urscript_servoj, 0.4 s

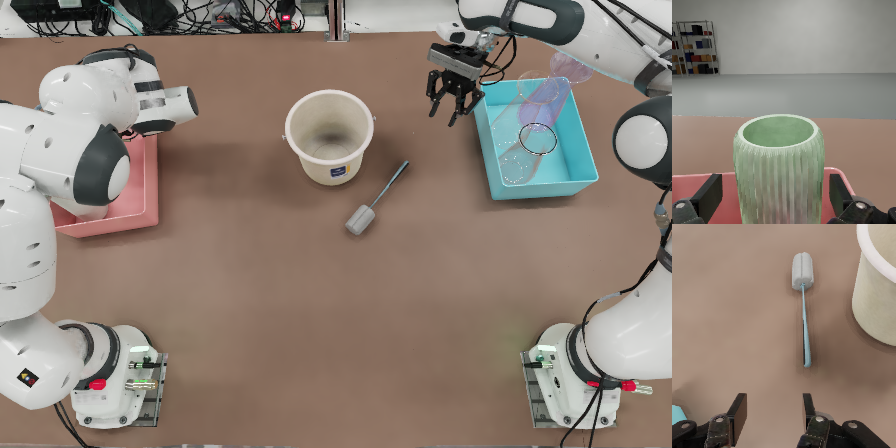R joints 3 37 17 -84 13 97 -124, 551 -256 174, -47 24 -85, 62 78 -12, 48. L joints -36 41 28 -112 56 105 -144, 542 692 140, -9 97 -21, 100 9 -1, 86. Camera -62 -14 1057, 35 2 -94, 0 -100 -2
servoj([0.0538, 0.6444, 0.3043, -1.4598, 0.2296, 1.6942, -2.1595]) # right
rq_move(112) # right
servoj([-0.6353, 0.7202, 0.4964, -1.9525, 0.9804, 1.8390, -2.5122]) # left
rq_move(0) # left

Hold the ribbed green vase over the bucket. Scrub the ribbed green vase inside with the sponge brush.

servoj([0.0106, 0.7454, 0.3630, -1.5148, 0.3667, 1.7760, -2.2604]) # right
rq_move(113) # right
servoj([-0.6452, 0.7173, 0.5390, -1.9971, 1.0349, 1.9077, -2.5350]) # left
